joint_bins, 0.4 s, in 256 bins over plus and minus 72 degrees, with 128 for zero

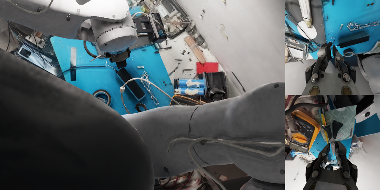R joints 27 -97 -51 -122 -110 -38 -4, 181 -32 62, 1 1 -100, -69 73 0, 15. L joints 8 -61 12 -92 7 23 -67, 366 104 56, 0 0 -100, -68 -73 0, 0. Camera 182 -65 934, 14 8 -99, 48 -88 0

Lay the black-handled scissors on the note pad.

119 125 122 135 125 130 131 0 128 128 128 128 128 128 128 0
